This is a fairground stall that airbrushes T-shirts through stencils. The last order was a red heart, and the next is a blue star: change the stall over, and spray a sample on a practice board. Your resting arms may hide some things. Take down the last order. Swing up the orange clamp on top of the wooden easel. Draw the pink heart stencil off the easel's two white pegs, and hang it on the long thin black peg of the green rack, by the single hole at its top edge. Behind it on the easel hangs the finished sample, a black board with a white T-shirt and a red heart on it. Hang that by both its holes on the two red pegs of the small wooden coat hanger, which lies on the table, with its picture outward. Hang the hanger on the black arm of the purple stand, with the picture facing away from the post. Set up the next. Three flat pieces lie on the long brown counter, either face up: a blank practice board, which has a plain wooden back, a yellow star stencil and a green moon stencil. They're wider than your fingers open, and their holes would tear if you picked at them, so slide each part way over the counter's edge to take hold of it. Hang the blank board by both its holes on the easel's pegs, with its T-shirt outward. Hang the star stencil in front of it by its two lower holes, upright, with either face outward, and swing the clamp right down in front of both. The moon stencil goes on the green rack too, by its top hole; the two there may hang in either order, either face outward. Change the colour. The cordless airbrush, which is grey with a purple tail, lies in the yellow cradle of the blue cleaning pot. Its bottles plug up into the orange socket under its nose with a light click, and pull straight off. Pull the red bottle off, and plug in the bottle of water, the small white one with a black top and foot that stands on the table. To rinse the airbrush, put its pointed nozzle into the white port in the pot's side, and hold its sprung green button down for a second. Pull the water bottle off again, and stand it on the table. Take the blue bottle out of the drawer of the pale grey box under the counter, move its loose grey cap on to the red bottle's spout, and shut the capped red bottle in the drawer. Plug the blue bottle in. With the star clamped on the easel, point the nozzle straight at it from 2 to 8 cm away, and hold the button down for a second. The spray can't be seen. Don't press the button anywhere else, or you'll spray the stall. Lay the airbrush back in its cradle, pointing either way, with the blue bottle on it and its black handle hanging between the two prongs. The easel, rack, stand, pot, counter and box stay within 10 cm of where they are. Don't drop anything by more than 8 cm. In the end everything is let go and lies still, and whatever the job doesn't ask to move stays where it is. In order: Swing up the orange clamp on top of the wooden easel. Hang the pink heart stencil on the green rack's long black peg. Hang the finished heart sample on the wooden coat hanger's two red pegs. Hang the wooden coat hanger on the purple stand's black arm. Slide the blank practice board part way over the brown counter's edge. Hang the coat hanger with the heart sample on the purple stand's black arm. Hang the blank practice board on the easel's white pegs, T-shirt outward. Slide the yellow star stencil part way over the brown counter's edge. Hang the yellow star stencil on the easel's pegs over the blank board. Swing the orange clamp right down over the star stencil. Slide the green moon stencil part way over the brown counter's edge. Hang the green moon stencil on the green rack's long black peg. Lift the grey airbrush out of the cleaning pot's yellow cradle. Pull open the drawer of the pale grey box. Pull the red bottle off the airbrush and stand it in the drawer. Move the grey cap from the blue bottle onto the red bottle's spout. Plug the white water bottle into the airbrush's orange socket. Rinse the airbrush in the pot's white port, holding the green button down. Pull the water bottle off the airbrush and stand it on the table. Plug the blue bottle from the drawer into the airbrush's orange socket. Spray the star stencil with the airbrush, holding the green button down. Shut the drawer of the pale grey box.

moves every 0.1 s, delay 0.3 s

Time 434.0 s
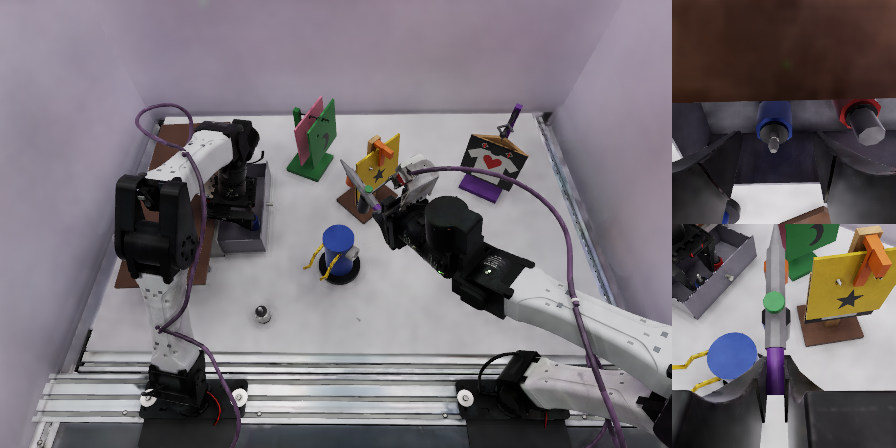C557 R514652356445527579582502557013 L442696385477597499494499600060

L500518494496501500460
L500519495495501500460
L500503496497501500460
L501488497499501500472
L500484497499501500472
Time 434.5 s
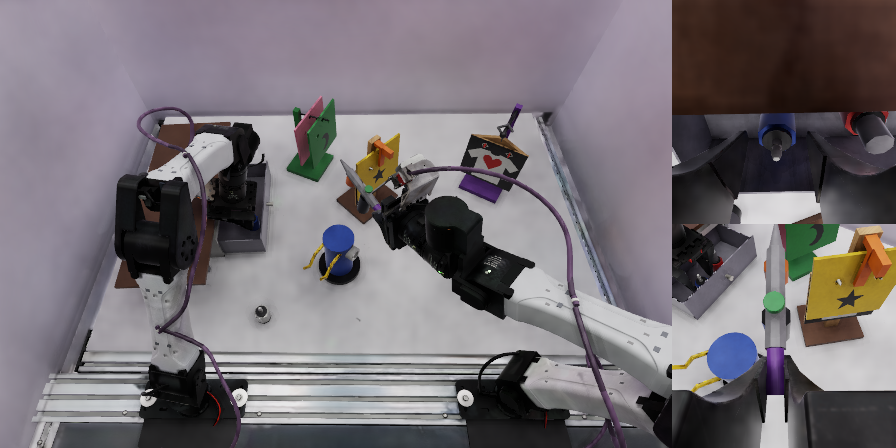C557 R514652356445527579582502557013 L441698384477597499494500600040

L500480497499500500472
L500475497
L500472498499500500490
L500469497
L500467497
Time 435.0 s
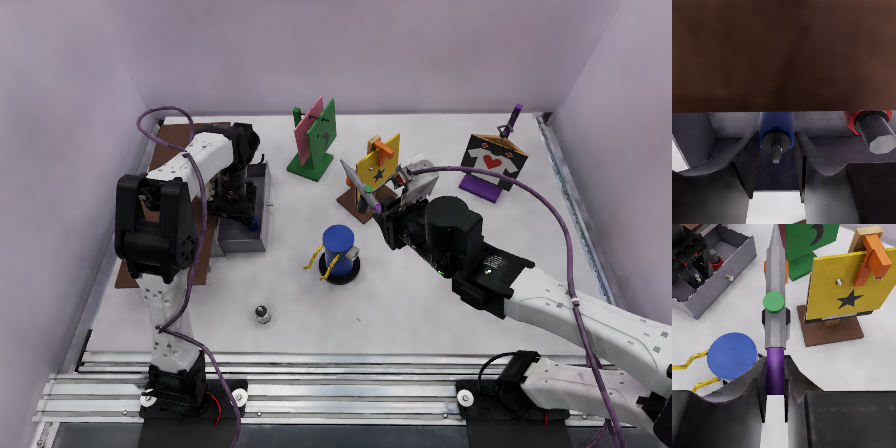C557 R514652356445527579582502557013 L441697383477597497494501600030

L500467496
L500466495
L500469498
L501473501501501499490
L500480500
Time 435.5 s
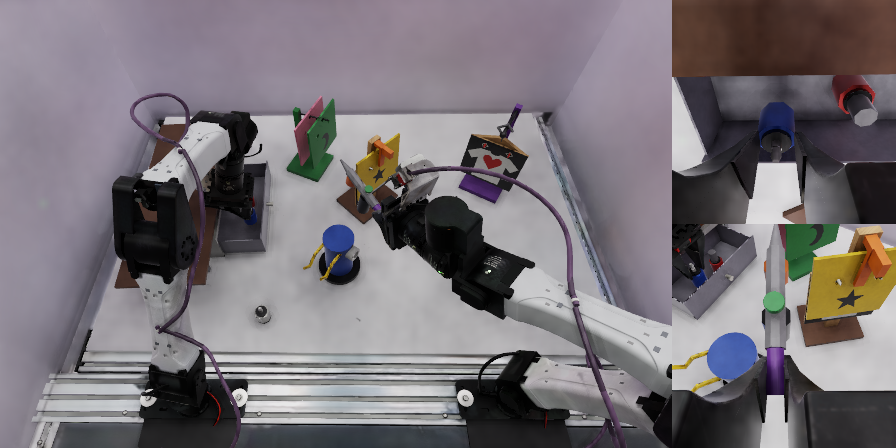C557 R514652356445527579582502557013 L441690384477597497494502600030

L500487498
L501491497
L501492498
L501492499
L501492499
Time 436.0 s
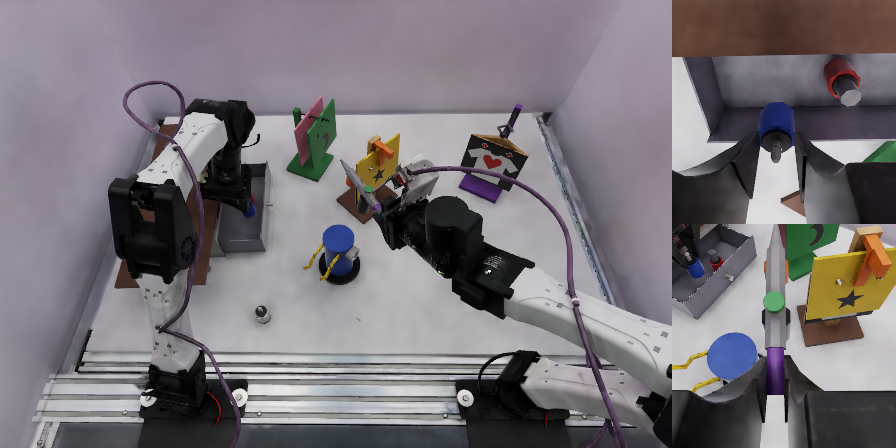C557 R514652356445527579582502557013 L441684384477597498494501600030

L501492500
L501494500
L501496499
hold
hold
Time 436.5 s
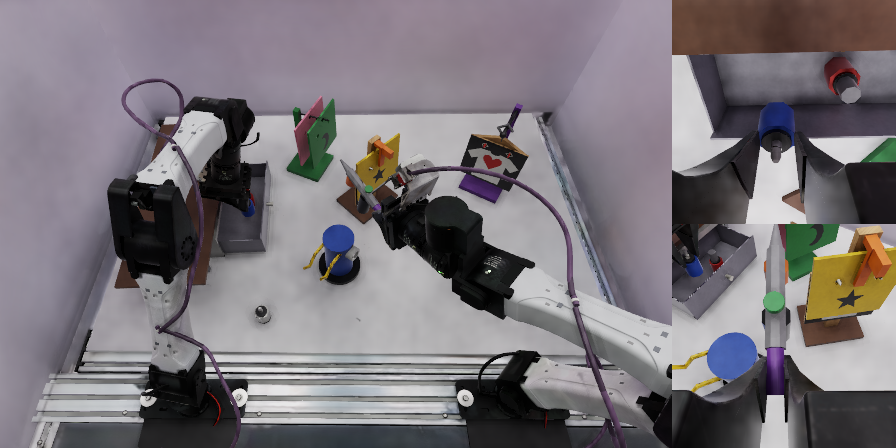C557 R514652356445527579582502557013 L441683384477597498494501600030

hold
hold
R483500499503491496490 L499499506504506499490
R467500497505482493490 L498498511508513498490
R446504503508475489490 L498494515511517497490
R431506509509470487490 L497490517513518496490
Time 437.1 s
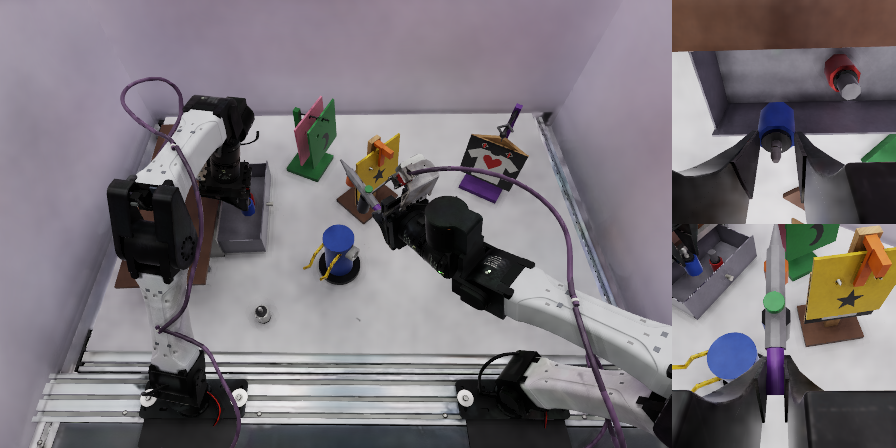C557 R514652356445527579582501557013 L442682384477597498495501600030

R421506514512468489490 L494486521515521498490
R419506515513467490490 L491486523517524500490
R428506515513472494490 L486485522518527504490
R437506515513476495490 L482483523520528507490
R452504514510483499490 L491487514515523508490
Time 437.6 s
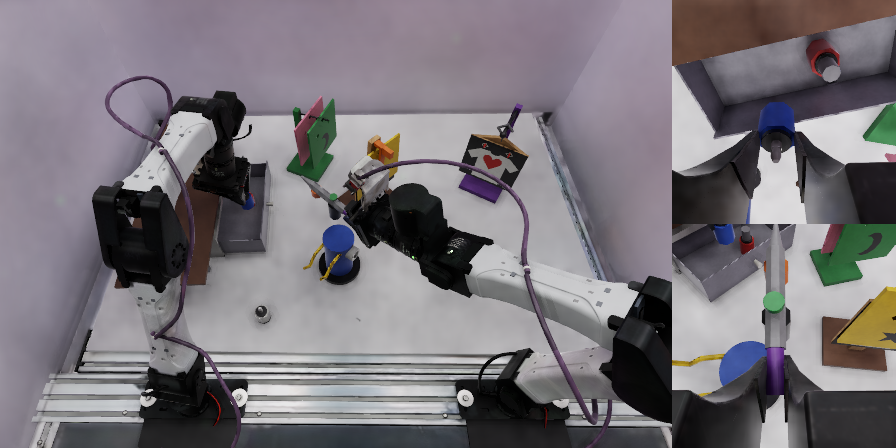C557 R497660359431536563563487576013 L442678387482598511514491599030

R463502515507489500490 L501492506511517507490
R474496511505493502490 L511498503507508505490
R482491507504496503490 L515504501505501503490
R487489504504497504490 L517502504506499502490
R489489503504498504490 L515499505507498501490
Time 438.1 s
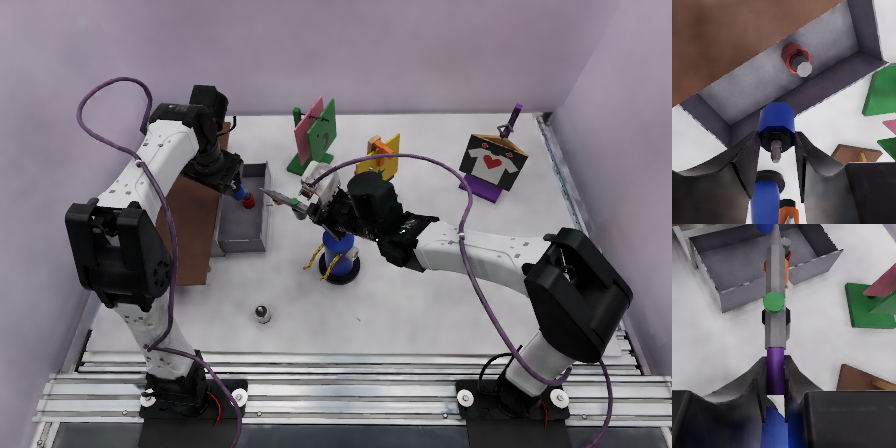C557 R481668365422539550544477587013 L439672388484594530540478589030

R489489503503498503490 L508497508507497501490
R490491502503498503490 L502497509507497501490
R490493502502498502490 L499499510506497502490
R492496500 L498501510505497502490
R495499499 L498501510505497502490
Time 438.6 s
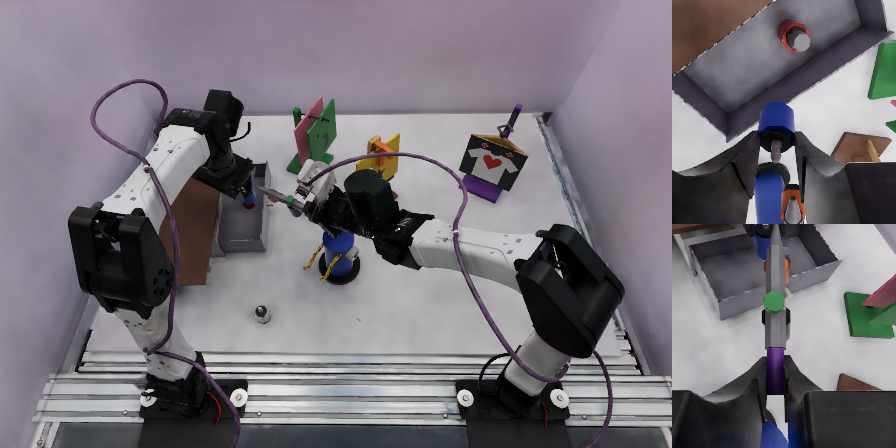C557 R479667366421536549543476587013 L445672386485594532543478587030

R498500498 L499501509505497502490
L499501508504497501490
L500501506503498501490
L500499504
hold
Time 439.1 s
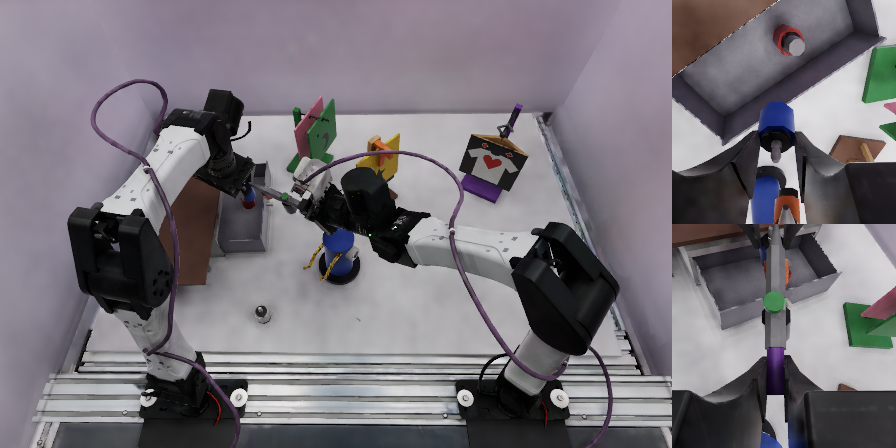C557 R477665367420534549542475587013 L445672387483593534542476587030

hold
hold
L500501498
hold
hold
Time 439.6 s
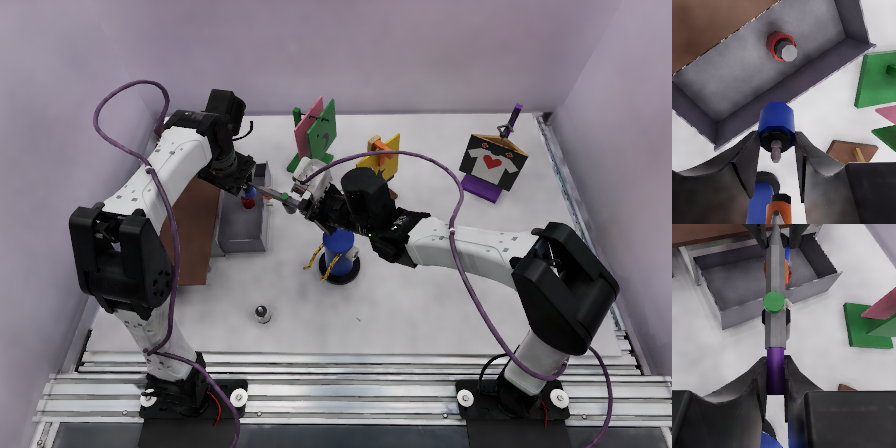C557 R477665367420534548542475587013 L445672389482591536541474587030

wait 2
L504500497
L508501496
L512502494
L513502493
L513502493
L513502493
L514502493
L514503493
L509502495
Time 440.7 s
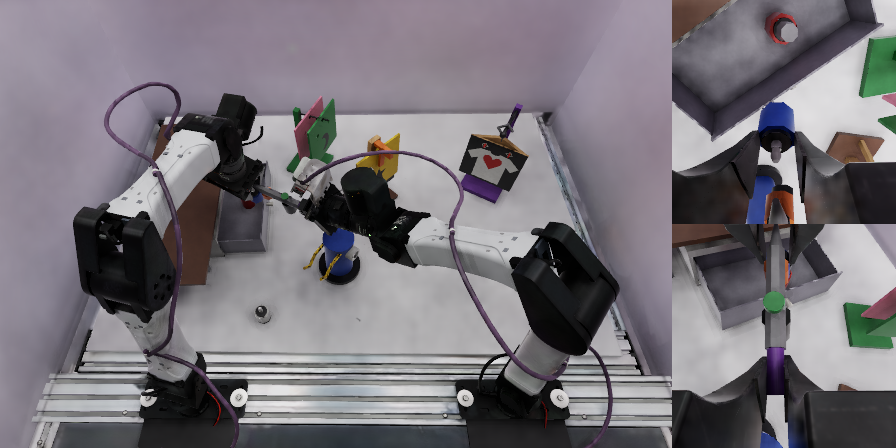C557 R477665367420534548542475587013 L450673386483592536542474587030

L507502495
L506501496
L507501495
L508501495
L507502495
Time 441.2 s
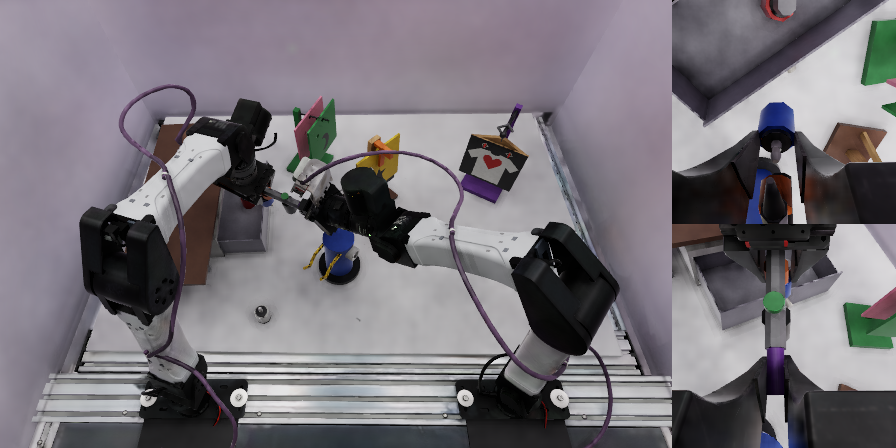C557 R477665367420534548542475587013 L455673384483592536542474587030

L505502495
L505503495
L503503495
L500502496
L498502496
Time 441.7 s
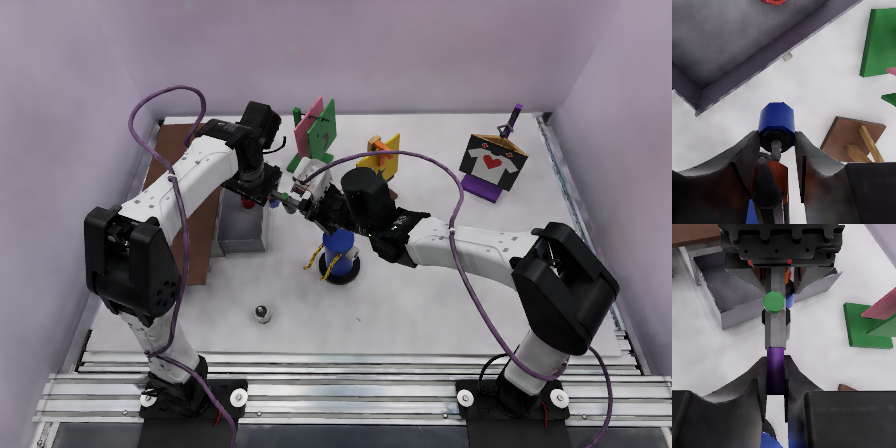C557 R477665367420534548542475587013 L459673383483591537542473587030

L497502497
L497502497
L497502497
L497502497
L498502497
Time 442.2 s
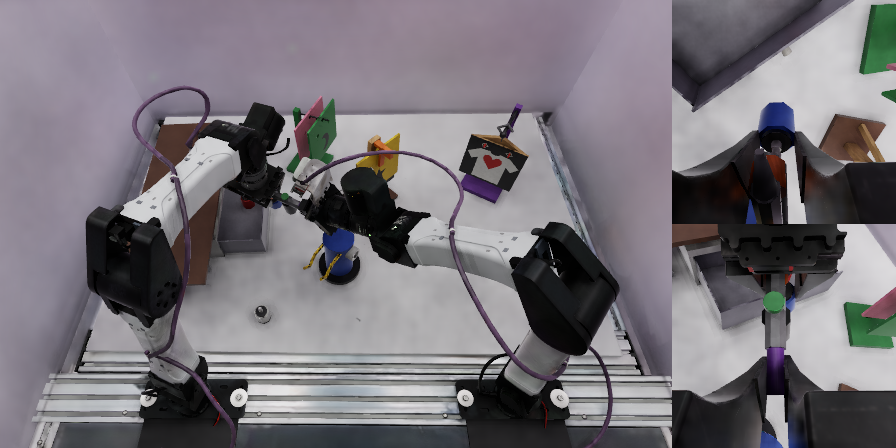C557 R477665367420535548542475587013 L460674383483591537542472587030

L498502498
hold
hold
hold
hold
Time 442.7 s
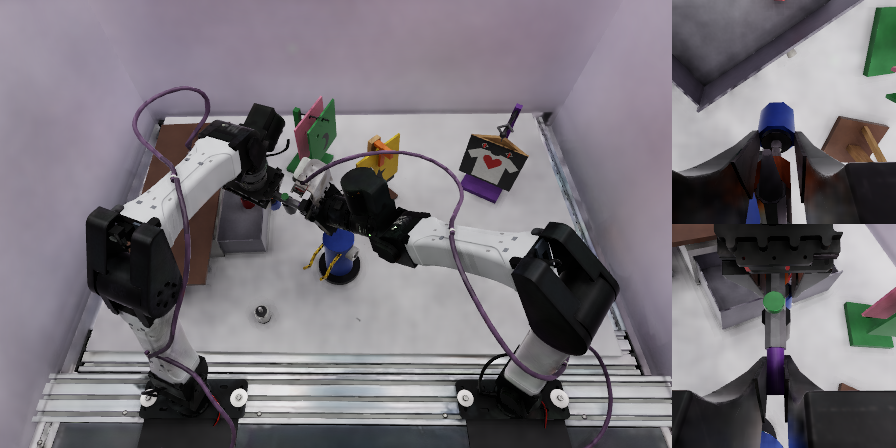C557 R477665367420535548542475587013 L459674382482592536541474587030

L500499500500501499490
L499497500
L499497500
L501497500
L502497500
L502497500
L501497500
L501497500
L501497500
L501497500
L502493501501501499490
L504490502502501498490
L504491501
L503491500501500499490
L503492500
L502493499
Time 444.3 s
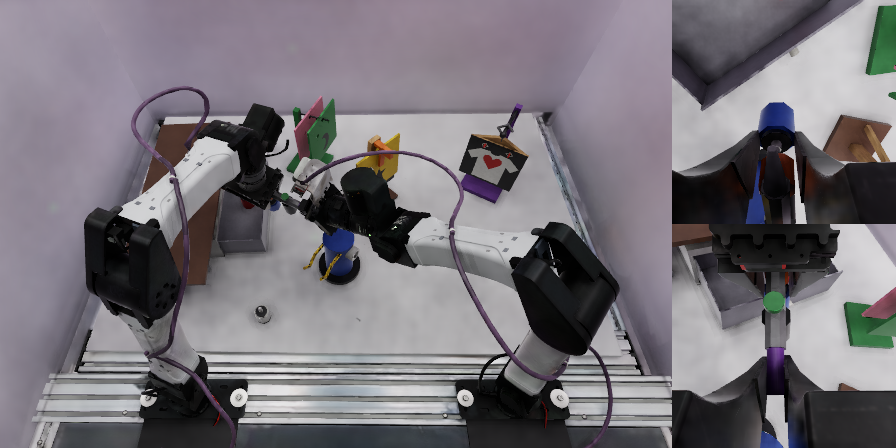C557 R477665367420535548542475587013 L459674382482592536542474587030

L502494501
L501494501
L501494501
L501493501
L501494501
L501494501
L502494502
L502494502
L501495502
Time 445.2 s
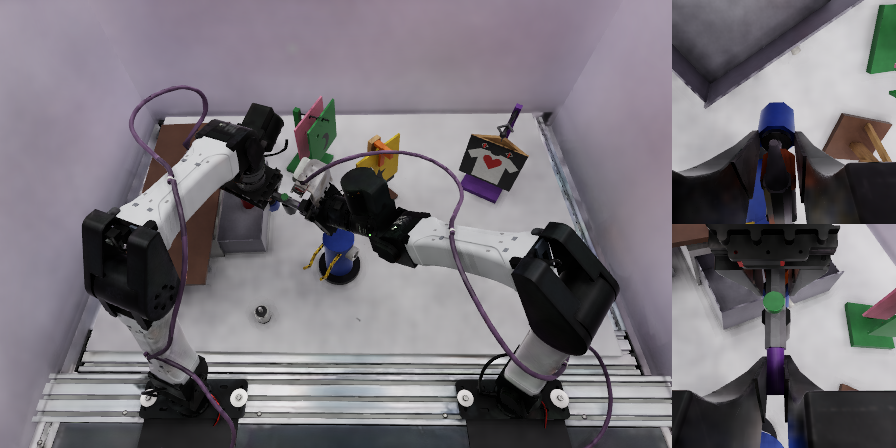C557 R477665367419535548541475588013 L459673381482592535542475587030

L501499501
L501502501
L501503501
L501503501
L501503501
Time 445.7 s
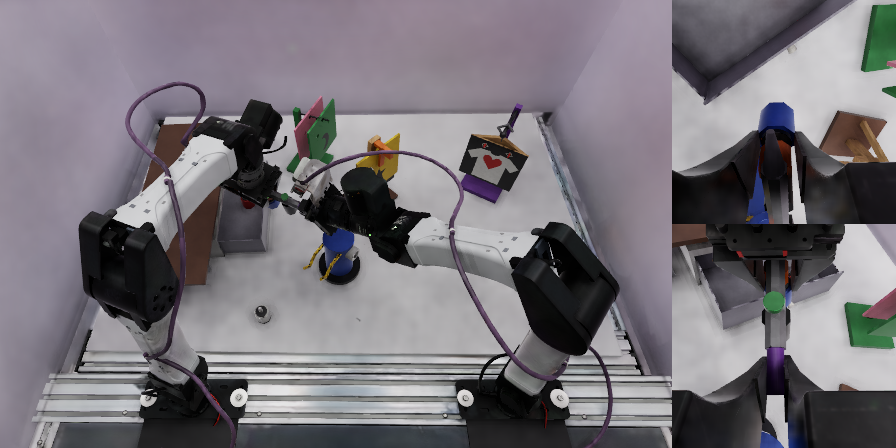C557 R477665367419535548542475588013 L459671381482591536542473587030

L501502501
L501503501
L501502501
L501502501
L501502501
L501502501
L501502501
L501502501
L501502501
L501502501
L501502501
L500500499
L500498498
L500496498
L500494497
L499492497
L499490497
L499490497
L499491497
L499494497
L499495497
L499495497
L499495497
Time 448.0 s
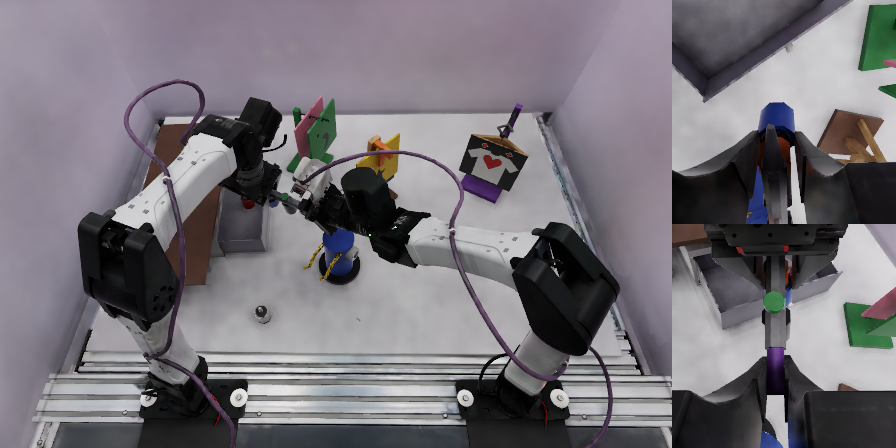C557 R477665367420534548542475587013 L459669381482591537541473587030

L499495497
L499496498
L499498498
L499498498
L500498499
L500498499
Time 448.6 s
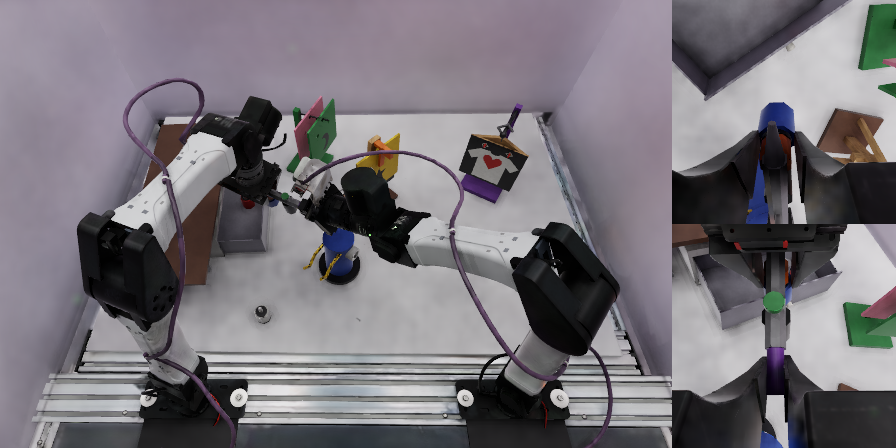C557 R477665367420534548542475587013 L459669381482591536541473587030

L500498499
L500498499
L500498500
hold
hold
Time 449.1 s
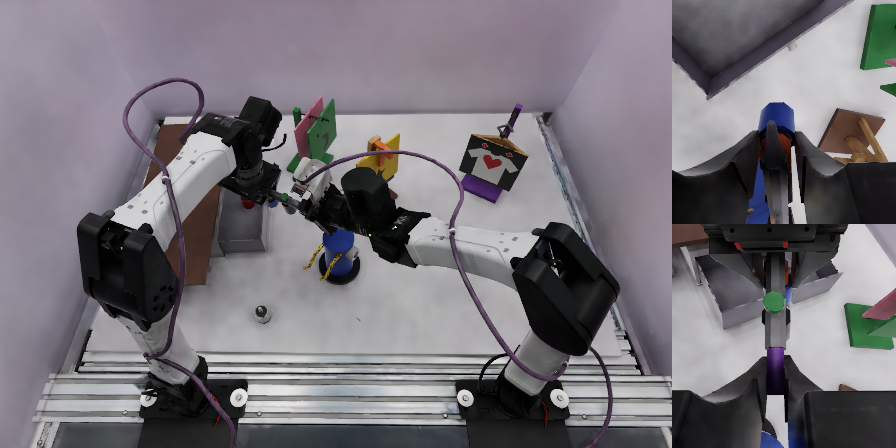C557 R477665367419534548542475588013 L459669380482592536541474587030

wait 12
L500499500500500500517
L500499500500500500517
L500499500500500500517
L500502500
L499507500
L499509500
L499509500
L498505498
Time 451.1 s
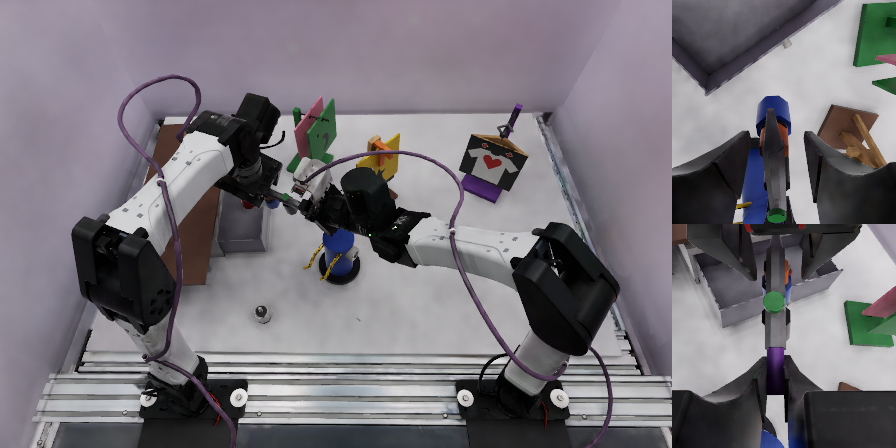C557 R477666367420535548542475587013 L459666380483591538541472587046

L498502496497499502500
L499497493497499502500
L500492491497499502500
L503484490
L504479489
R518507504498503497490 L504477490499500501500
R537515507496505493490 L504476491500500500500
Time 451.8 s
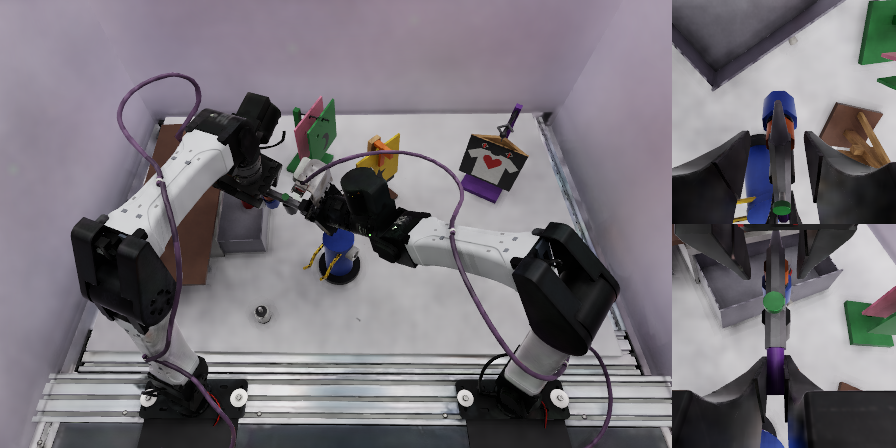C557 R477666367420535548542475587013 L459665378483592536541474587046

R558516509495507491490 L501485493
R574512511494508491490 L499493495
R579511500493506492490 L498500497499499502500
R576514488491503493490 L497501500500500503500
R572527471487500492490 L513508504499511500460
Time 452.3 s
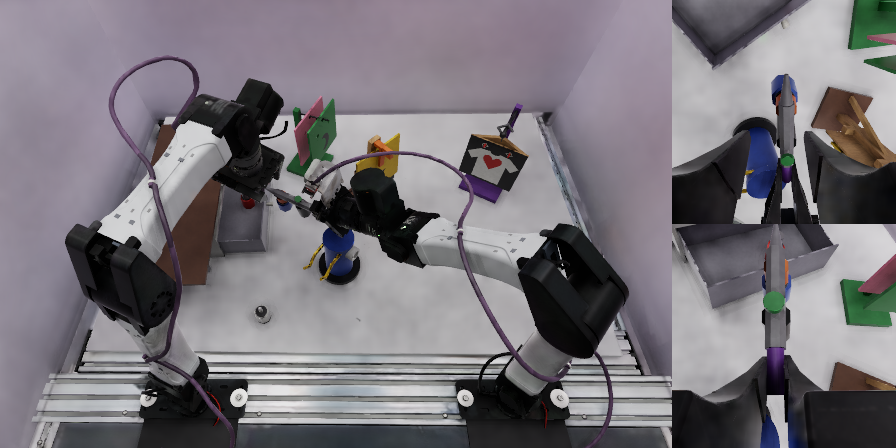C557 R487670369424541551545476586013 L462656376484591537542472586046

R569539461483498491490 L528515506498522498460
R571541460483501492490 L544517508499536496466
R573538462485504494490 L557519510501546494500
R574523476492510495490 L562520510504551494500
R572510489499514496490 L562520508507554493500
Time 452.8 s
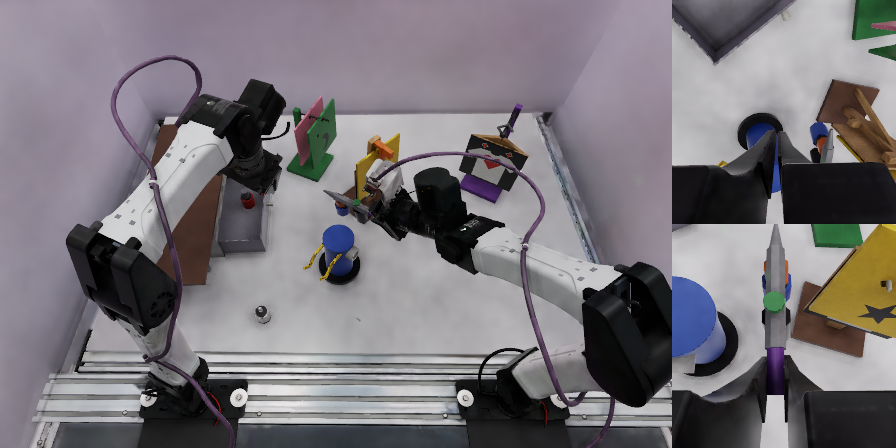C557 R516674366433551554552481583013 L465656375488592537549473583002

R563494502506516497490 L561518507510555493500
R556486508510516498490 L560516507513555493500
R531488508507509499490 L559513507517555494500
R511492509504504500490 L558512506519555493500
R494500508501499500490 L556511504522554493500
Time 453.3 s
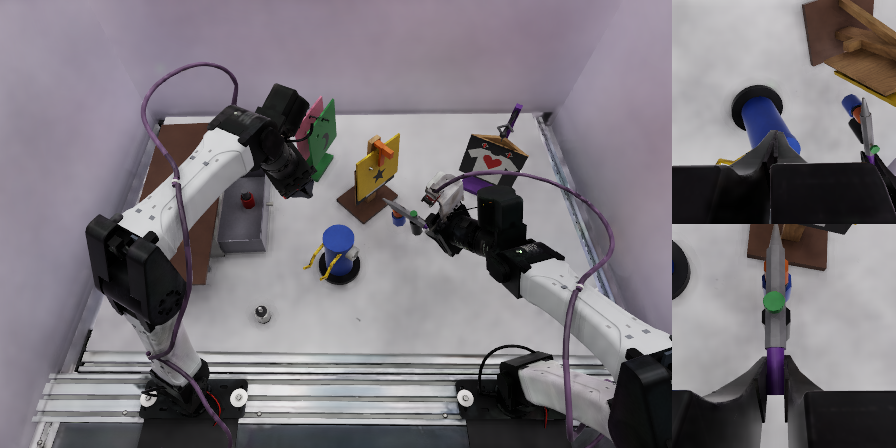C557 R545677362447553566567480571013 L486661374517590540583465543000

R487503508500496500490 L554509504524553493500
R488502507499496500490 L553508502527552492500
R491499506 L553506501529551492500
R494495506 L552505499531550491500
R495493505 L551503499533549490500
